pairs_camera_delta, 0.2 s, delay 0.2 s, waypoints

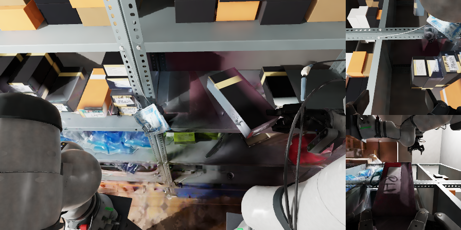R 308 9 683, -99 -6 10, -5 -59 -81, 55. L -418 -10 598, 68 -62 40, 5 58 81, 88. Camera 796, -5 -59 -81

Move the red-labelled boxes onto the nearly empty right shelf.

R: position x=+40 y=-9 z=+29 rotation rx=+0.2 ry=+1.7 rz=+2.4 grip=-40 | L: position x=+0 y=-1 z=+0 rotation rx=-0.2 ry=-0.1 rz=+0.0 grip=+1
